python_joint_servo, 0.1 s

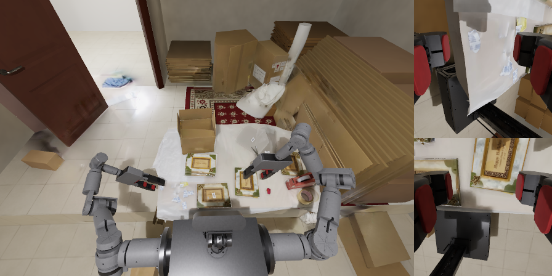R joints 1 56 47 -88 88 125 52, 416 -297 259, 13 16 -98, 2 -99 -15, 106. L joints -135 -53 112 -49 -85 97 6, 466 382 37, -1 -71 -70, -5 -70 71, 106. Camera -81 49 1256, 64 -4 -77, -4 -100 2
right.servo_j([0.017, 0.986, 0.819, -1.535, 1.531, 2.186, 0.911])
right.gripper.move(0.106)
left.servo_j([-2.356, -0.932, 1.948, -0.862, -1.488, 1.701, 0.109])
left.gripper.move(0.106)

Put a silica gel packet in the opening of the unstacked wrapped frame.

right.servo_j([0.014, 0.993, 0.815, -1.529, 1.530, 2.187, 0.908])
left.servo_j([-2.351, -0.954, 1.955, -0.832, -1.473, 1.681, 0.134])
